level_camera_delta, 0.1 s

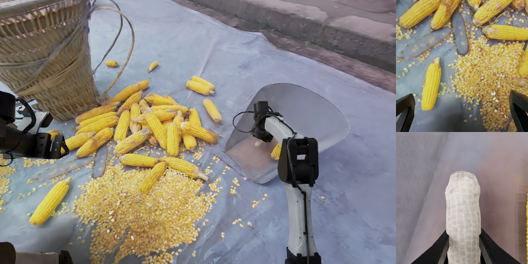R 334 748 702, 29 85 44, 82 1 -57, 26. L -437 492 392, -1 88 47, 100 1 2, 98. Camera 798, 1 72 70, 100 -2 0

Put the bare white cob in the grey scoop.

R500528493494499501474 L500500500500500500500
